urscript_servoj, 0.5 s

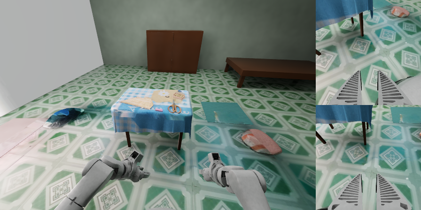R joints -65 -3 3 -119 2 -70 2, 469 -258 -97, 55 -1 -83, -1 -100 0, 41. L joints 57 23 18 -113 -1 62 -26, 462 96 -95, 43 -37 -82, -60 -80 5, 46. Base. Camera 41 22 649, 84 0 -54, 0 -100 0
servoj([-1.1425, -0.0455, 0.0494, -2.0742, 0.0284, -1.2193, 0.0334]) # right
rq_move(167) # right
servoj([0.9939, 0.4030, 0.3123, -1.9782, -0.0174, 1.0878, -0.4479]) # left
rq_move(157) # left
set_base([0.000, 0.000, 0.0000])

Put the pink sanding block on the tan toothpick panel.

servoj([-1.0823, -0.0708, 0.0816, -2.1840, 0.0405, -1.3616, 0.0545]) # right
rq_move(166) # right
servoj([0.7391, 0.5529, 0.5186, -1.9359, -0.0356, 1.0204, -0.7084]) # left
rq_move(153) # left
